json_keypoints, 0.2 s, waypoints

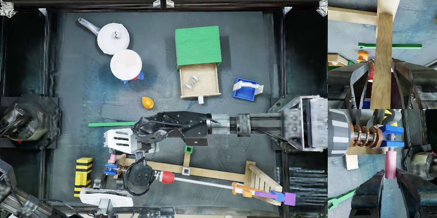R -80 131 178, -36 64 -68, 15 76 63, 15. L -146 148 107, 69 -5 -72, 3 100 -4, 25. Camera -9 -22 846, 7 2 -100, 1 -100 -2
{"right": {"points": [-36.4, 54.8, 260.1, -82.4, 118.1, 167.4, -77.3, 144.6, 189.6]}, "left": {"points": [-228.1, 154.0, 193.9, -145.0, 170.2, 106.0, -146.4, 125.2, 108.0]}}

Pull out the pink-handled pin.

{"right": {"points": [-13.6, -7.4, 243.7, -50.9, 50.9, 145.2, -44.2, 67.4, 154.4]}, "left": {"points": [-242.4, 170.5, 192.2, -162.9, 175.9, 101.9, -163.8, 155.9, 102.1]}}
